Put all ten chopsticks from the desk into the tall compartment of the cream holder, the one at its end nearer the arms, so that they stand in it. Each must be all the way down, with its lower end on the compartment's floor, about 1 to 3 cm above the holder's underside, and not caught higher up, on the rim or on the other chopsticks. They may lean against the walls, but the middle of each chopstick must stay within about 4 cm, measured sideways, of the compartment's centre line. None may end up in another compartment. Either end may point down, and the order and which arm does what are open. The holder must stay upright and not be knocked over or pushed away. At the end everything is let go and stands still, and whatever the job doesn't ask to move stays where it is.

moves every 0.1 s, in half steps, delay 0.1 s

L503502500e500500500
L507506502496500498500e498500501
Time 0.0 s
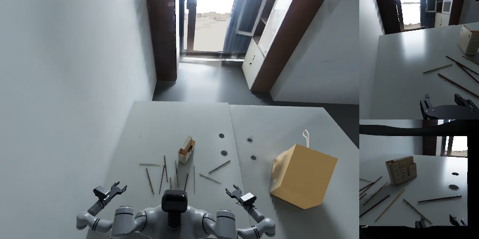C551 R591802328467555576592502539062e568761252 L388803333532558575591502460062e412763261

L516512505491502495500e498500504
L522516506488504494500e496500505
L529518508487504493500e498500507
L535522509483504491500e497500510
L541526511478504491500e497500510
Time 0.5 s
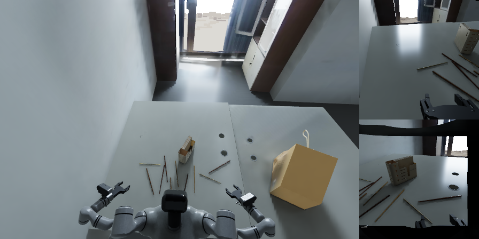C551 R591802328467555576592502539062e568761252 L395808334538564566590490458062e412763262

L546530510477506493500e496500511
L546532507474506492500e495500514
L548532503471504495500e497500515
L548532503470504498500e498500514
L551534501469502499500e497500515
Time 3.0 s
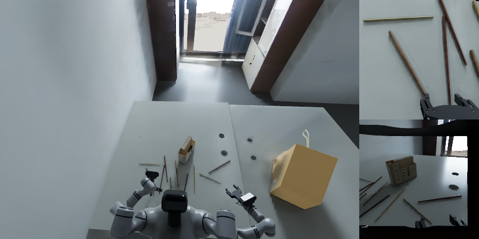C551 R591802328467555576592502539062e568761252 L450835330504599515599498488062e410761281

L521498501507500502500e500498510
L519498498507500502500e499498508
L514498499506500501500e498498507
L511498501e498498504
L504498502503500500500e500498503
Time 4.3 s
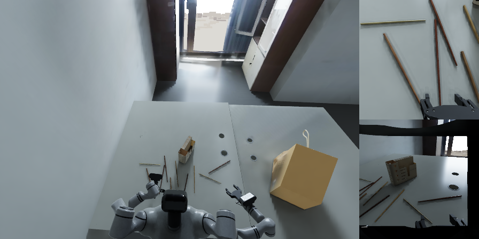C551 R591802328467555576592502539062e568761252 L455834329502598520599500489062e410760284

L500508507500498500460
L500510507500498500470e488488524
L505508509500500500489e483484531
L496508511
L497508510
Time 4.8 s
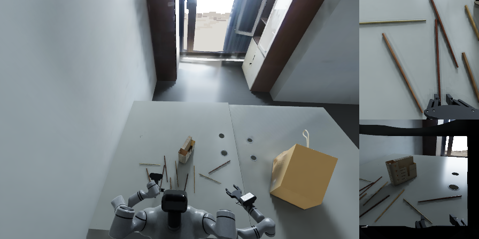C551 R591802328467555576592502539062e568761252 L455836331502598521599500490021e409758288

L500510507
L500510507e492488519
L504506505e489486521
L496504505
L497506502
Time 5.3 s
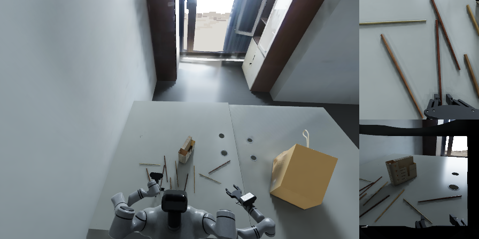C551 R591802328467555576592502539062e568761252 L455838333502598521599500490021e408757291

L499508498
L499508498
L499506498e493492510
L500506497e491492512
L497504502
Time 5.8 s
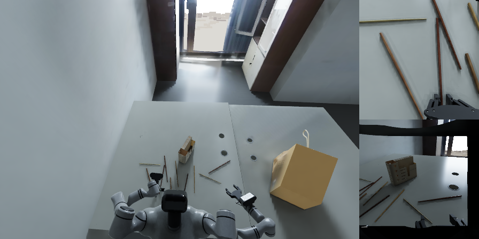C551 R591802328467555576592502539062e568761252 L455840333502598521599500489021e407756291

L497506500
L497506500
L497506500
L497506500
L499506498
L499506498
L499506498
L499506498
L499506498
L499506498
L499506498
L499506498
L498506497
L498506497
L498504497500498500491
L499502498500498500491
L500504497499500498491
L500506497499500498495
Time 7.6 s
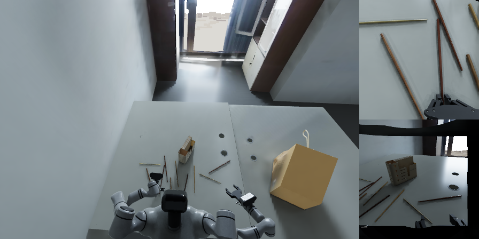C551 R591802328467555576592502539062e568761252 L456840333503598521599499490009e407756292

L496506498498500501491
L496502498498500501494e497494512
L499472498e492488519
L497444500
L498462504
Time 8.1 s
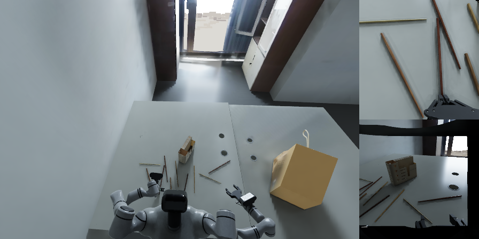C551 R591802328467555576592502539062e568761252 L456835332503598520599499490004e406754294

L496490501
hold
hold
hold
L502498506500496500496e502500503
L509492521501486494496e506498508
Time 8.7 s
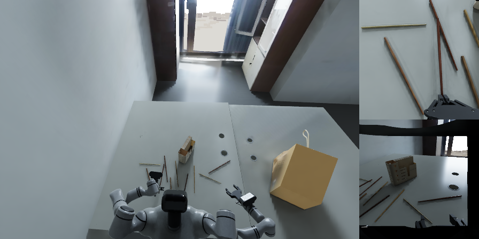C551 R591802328467555576592502539062e568761252 L455833333502598521600500491004e406753296

L517484542503474488496e508496514
L526474560504462482496e511494521
L537464575502452476496e515492529
L549452586500446467496e518488534
L560436595500440460496e520486535
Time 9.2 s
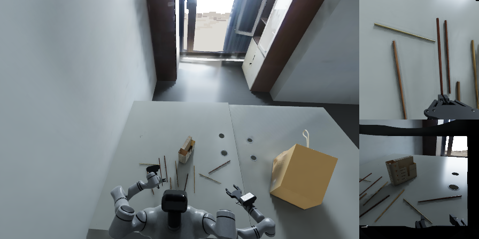C551 R591802328467555576592502539062e568761252 L462825350512596525594480530004e409751301

L568420602496434452496e525484539
L582404603493434445496e528482539
L588390601490434437496e530480540
L593372598486436433496e532478538
L591358592480438427496e533476540
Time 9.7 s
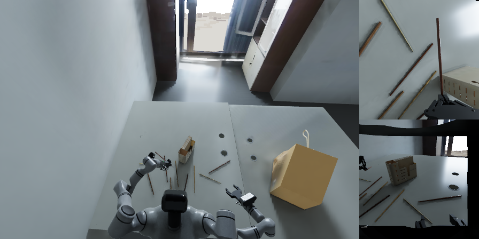C551 R591802328467555576592502539062e568761252 L481798378542584535535450579004e415746311

L592346583477446424496e534474537
L586340573474452424496e536474533
L578338561470460425496e536474530
L565344548471470429496e534476527
L552354538472476434496e529478521
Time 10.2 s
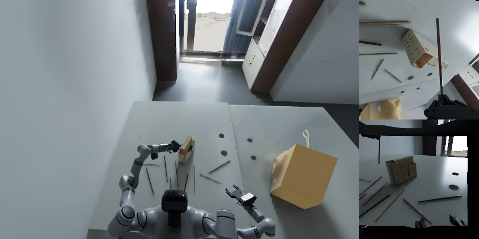C551 R591802328467555576592502539062e568761252 L501756397573553543466473590004e423740319

L541372527473482442496e525482516
L530394520479488453496e523486513
L521422511485494464496e517490509
L512458506490498480496e509494505
L507486502495500494496e504496502
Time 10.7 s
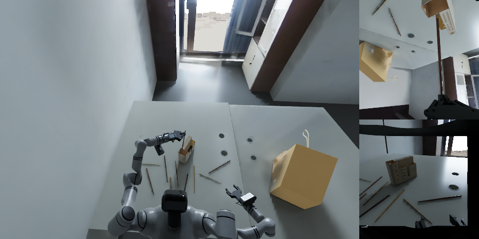C551 R591802328467555576592502539062e568761252 L507731402585530544452505588004e428737323

hold
hold
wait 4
L500530500
L498560501
L500568500
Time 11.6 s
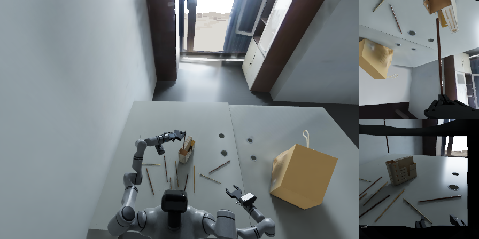C551 R591802328467555576592502539062e568761252 L507736403585529544453505588004e428738322

L503564498
L504568499
L503566498
L504564495
L502568496
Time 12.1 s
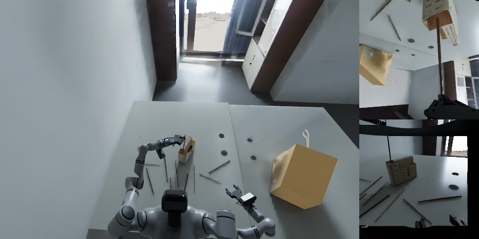C551 R591802328467555576592502539062e568761252 L507751403585529544453505588004e430744317

L501556494e491516485
L502554496e489514486
L497562502
L497556500
L504552495
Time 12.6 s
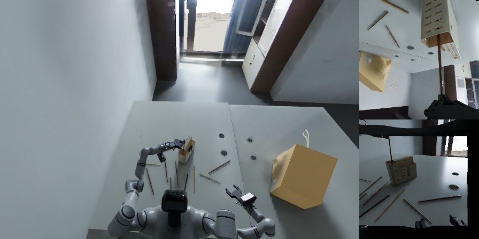C551 R591802328467555576592502539062e568761252 L507766403585530544453505588004e430747315

L502562499
L502554496
L503534498
L503530500
L505528496e496500501
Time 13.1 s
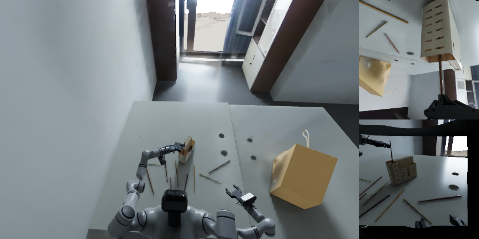C551 R591802328467555576592502539062e568761252 L507777403585530544452505588004e431748314

L505518496e493500500
L496510501500498500514
L494506502500498500507
L491494495
L485486491
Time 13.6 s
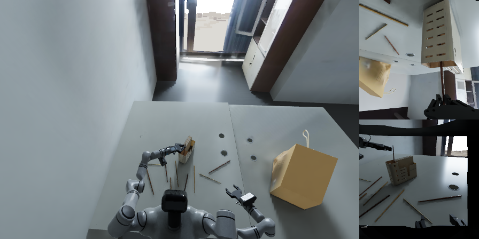C551 R591802328467555576592502539062e568761252 L507779403585529544452506588012e430748314

L471476482501500502508
L457466477501500502509
L469482486501500502506e463504488
L488502497e479498499
L494502502
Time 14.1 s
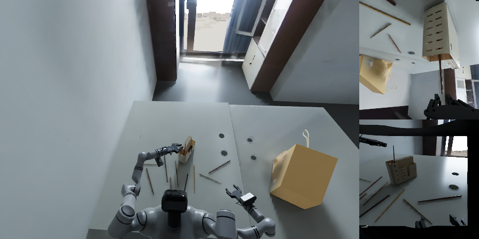C551 R591802328467555576592502539062e568761252 L501773399585529544453506588019e424751310

hold
hold
hold
L504510492502504506500e500500500
L517534469506514518500e500500500
L531566436514530535500e503500500
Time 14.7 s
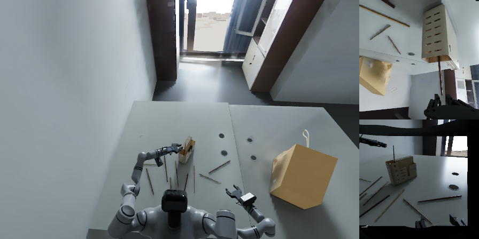C551 R591802328467555576592502539062e568761252 L502777397585533541456501590019e424750310

L535596408521544550500e504500499
L526620389525554562500e506502501
L505634378530564568500e507502500
L476638377533572573500e507502500
L448632389533576576500e507502500
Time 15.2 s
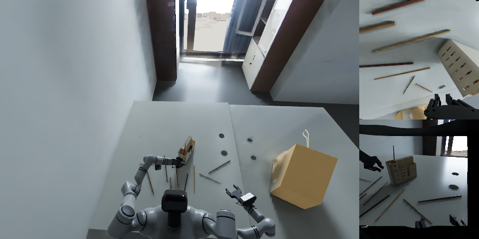C551 R591802328467555576592502539062e568761252 L504809368567573513517467593019e424751310

L422618409534578574500e510502500
L408596432534578570500e507502500
L402574454531574567500e507502500
L405548478529568561500e507502500
L421526495526560550500e507502500
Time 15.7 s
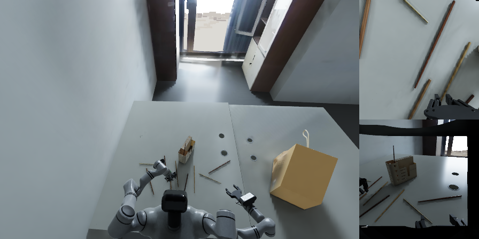C551 R591802328467555576592502539062e568761252 L479833352516598510588481544019e426751310

L438512505522548541500e504502499
L458502507516534531500e504502499
L478498504509520518500e504500499
L494498502505508506500e503500500
hold
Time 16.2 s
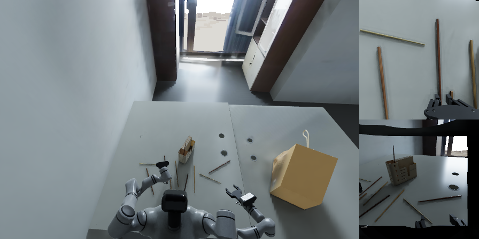C551 R591802328467555576592502539062e568761252 L469834353496598521598500518019e427751310

hold
hold
hold
L499516511
L495530524
L499524516
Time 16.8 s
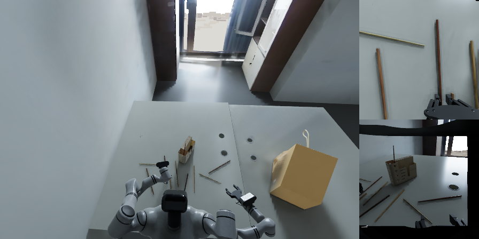C551 R591802328467555576592502539062e568761252 L467838355496598521598501518019e427751310

L507514502e500490513
L506510498499502498492e498486514
L499504506500502500492
L498506504501500502491
L501506502500500500495
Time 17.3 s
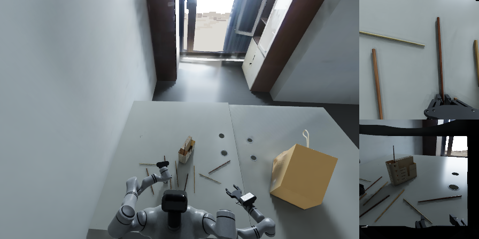C551 R591802328467555576592502539062e568761252 L468840356496598521598500517010e427749312

L502504499500500500490
L506502498499500498493e497488512
L505474496e489478521
L503444498
L498458507
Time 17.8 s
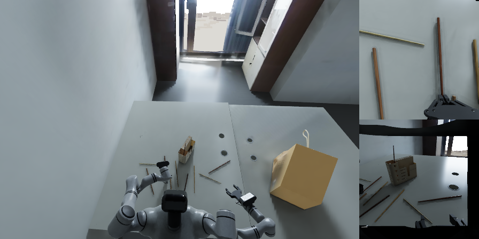C551 R591802328467555576592502539062e568761252 L469835355497598520599499517004e426747314

L495488506
hold
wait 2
L504496502500498500496e501498502
L514486512501490494496e502496503
L531472524502478483496e504496505
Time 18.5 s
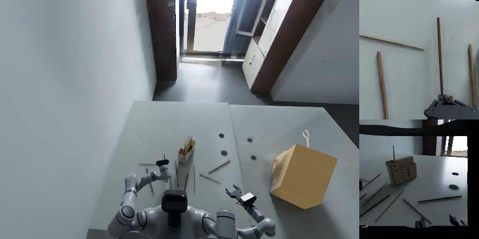C551 R591802328467555576592502539062e568761252 L469832357498598521598498521004e425745316

L546458533502470476496e505494506
L557444545502462470496e509490511
L566428553500454464496e510486513
L569414558498448458496e511486514
L573400562496446452496e511484514
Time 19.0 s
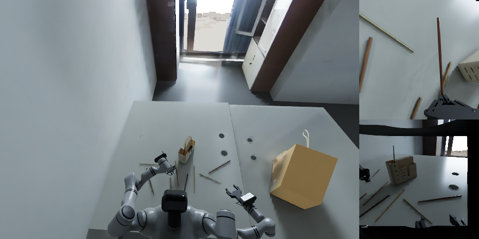C551 R591802328467555576592502539062e568761252 L484816369519595524577471557004e427743318

L576386563493446448496e513484513
L576372566489444443496e514482515
L572360564486446440496e517482515
L562352561484448439496e515482513
L553346555481452436496e515480513
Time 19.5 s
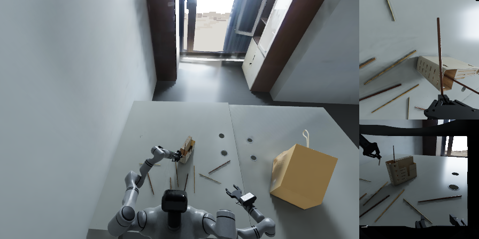C551 R591802328467555576592502539062e568761252 L503781386552579533514454588004e431738322

L545344549478458436496e514482512
L534344544477464437496e515480513
L525348536478470439496e514480512
L513360530479474443496e512484509
L505372524481480449496e512484509
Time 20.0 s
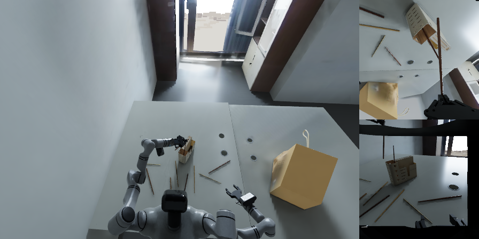C551 R591802328467555576592502539062e568761252 L510745397576552540466479591004e434734324

L501388517483486455496e512484509
L499410511485490464496e510486507
L498438507489494476496e506490505
L500464503495498486496e505494504
L498486501498498494496e503498500
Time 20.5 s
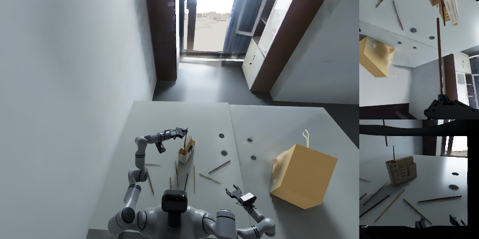C551 R591802328467555576592502539062e568761252 L509720401585530544452505588004e436732326

hold
hold
hold
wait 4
L500530500
L498560501
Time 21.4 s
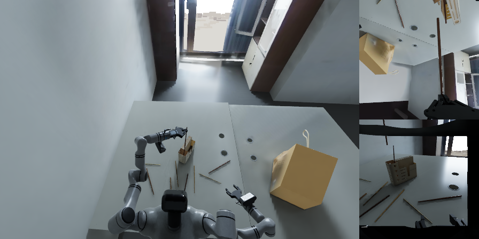C551 R591802328467555576592502539062e568761252 L509721401585528545452505587004e436733325

L500568500
L500566500
L502572499
L502568499
L502564499e487524483
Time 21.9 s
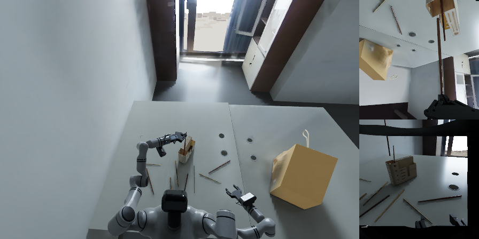C551 R591802328467555576592502539062e568761252 L509739402585529545452505587004e437742319

L500568500e481524482
L494564502
L499562498
L505568491
L505554491
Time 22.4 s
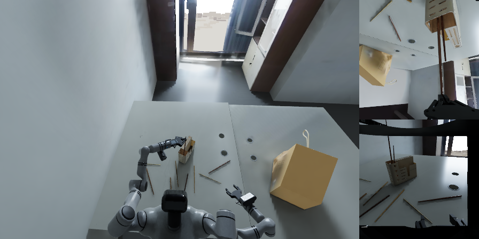C551 R591802328467555576592502539062e568761252 L509753402585529545452505588004e435747315

L504552495e487510490
L502560499e484508492
L491552505
L495548504
L503560500
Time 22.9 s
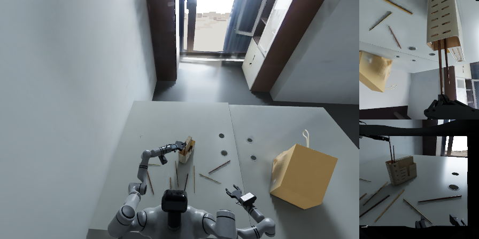C551 R591802328467555576592502539062e568761252 L509769401585529545452505588004e434750312

L502550499
L500530500
L500528503e488496504
L502526499e486496505
L494518505
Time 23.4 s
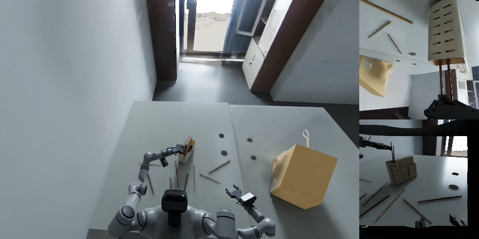C551 R591802328467555576592502539062e568761252 L510779400585529544453506588004e434750311

L494508505500500500514
L496500501500500500507
L490484500
L484484495
L471474485501502502508
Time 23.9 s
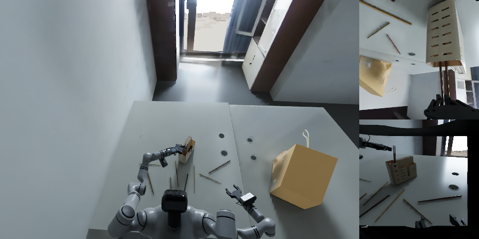C551 R591802328467555576592502539062e568761252 L508778400585529544452506588011e431751311

L459462479500500503508e450512481
L469476489501500502506e460506488
L481494502
L494502502
hold
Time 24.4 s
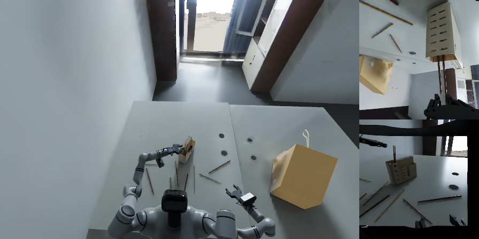C551 R591802328467555576592502539062e568761252 L503774397585529544453506588019e426752308

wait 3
L498508494501502504500e496500498
L497528477505508516500e491502495
L493558452513520533500e485504491
L484588429518528549500e479506486
L469612413521536560500e473508481
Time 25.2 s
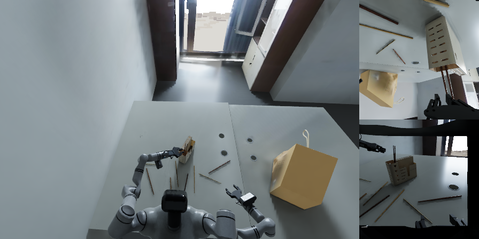C551 R591802328467555576592502539062e568761252 L502785388582545536466488593019e423753306

L448628399522544569500e467508477
L422638389522550574500e462508474
L398636384521554577500e461508469
L377626385521558577500e460508465
L366606391519560574500e459506463
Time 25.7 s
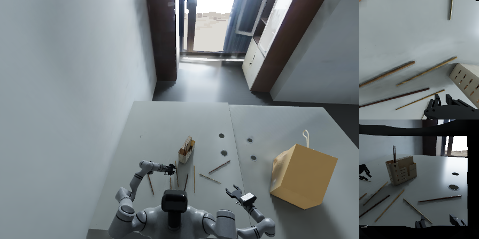C551 R591802328467555576592502539062e568761252 L481820358549586516531466589019e414755299

L364586398516558571500e461504462
L371560410516556563500e465504461
L383538421514552555500e468502462
L400522433510546545500e470500465
L419508444508540537500e477500470
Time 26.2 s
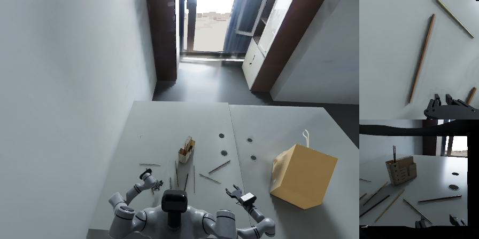C551 R591802328467555576592502539062e568761252 L450834334505599515583488555019e406756290

L440500458508532530500e481498475
L458498469505522519500e485498481
L478496484503512510500e491500489
L490498493501504504500e496500495
hold
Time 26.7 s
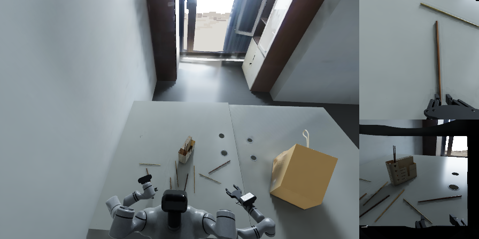C551 R591802328467555576592502539062e568761252 L441834327492598519592500539019e402756286

hold
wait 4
L496514511
L491530522
L492526516
L499514508
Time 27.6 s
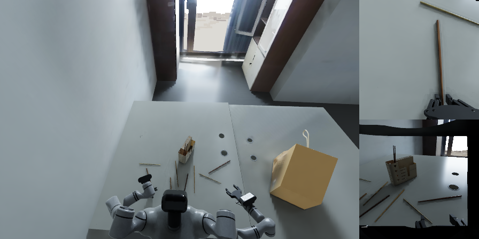C551 R591802328467555576592502539062e568761252 L440838329492598519592500539019e402756286

L502510503500500500492e494492512
L503508500500500500492e494490515
L499504506501500502491
L497506502500500500495
L500504503500500500490
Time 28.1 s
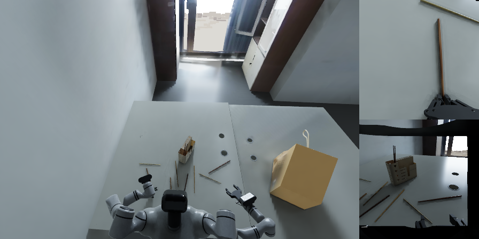C551 R591802328467555576592502539062e568761252 L440840330492598519592500539008e402755288

L500502500500500500493
L500472500e491486517
L502444499e485480527
L498460507
L495488504
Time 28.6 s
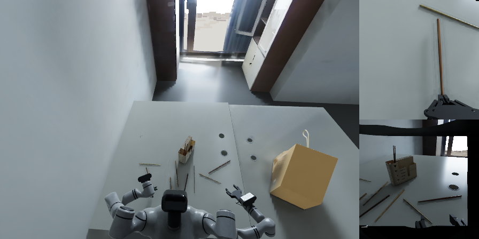C551 R591802328467555576592502539062e568761252 L440834330492598519592500538004e400753290

hold
hold
hold
L503498508500496497496e502500503
L512494526502486493496e504498512
L525488549505474486496e508494524
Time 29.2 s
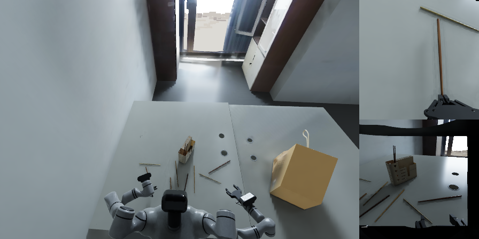C551 R591802328467555576592502539062e568761252 L440833331493598519590498543004e400752292

L542476571505464476496e513492533
L560464588504454466496e516488541
L579446603504446459496e521484547
L599426616501442449496e526482553
L616400625501440439496e529478554
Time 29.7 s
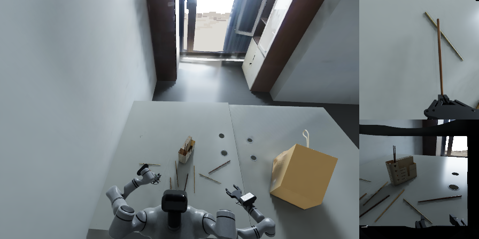C551 R591802328467555576592502539062e568761252 L457821356516596524556471578004e404748302

L628374624496440430496e531476554
L634348622492442423496e536472553
L633324617488448419496e538470549
L625306603487454417496e537470545
L608298588484462417496e535470539
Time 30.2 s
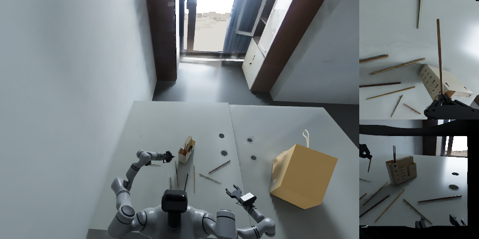C551 R591802328467555576592502539062e568761252 L485784386557574536488464593004e412742314

L589302570482470421496e534472534
L568318556481478429496e532474528
L550346539483486442496e528478524
L532384526487490457496e522484516
L520432513492496473496e513492507
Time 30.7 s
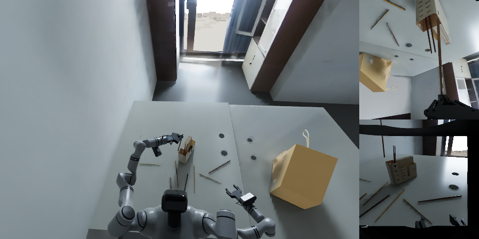C551 R591802328467555576592502539062e568761252 L503735402583533545452502588004e419735322

L510478503497500490496e505498504
L504498499
hold
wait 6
L501530502
L504560502
